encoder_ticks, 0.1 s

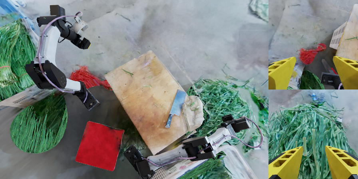R joints -21 168 142 -21 0 0, 641 -528 -62, 63 -25 -73, -36 -93 0, 55. L joints 52 79 76 -69 17 40, 213 478 199, 41 6 -91, 17 -99 1, 94. Camera 105 -113 898, 19 21 -96, 75 -66 0
1810,3962,3662,1811,2050,2049,55,2644,2941,2907,1265,2240,2499,94

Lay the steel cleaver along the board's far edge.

1817,3821,3571,1775,2051,2050,56,2644,2941,2907,1265,2240,2499,94
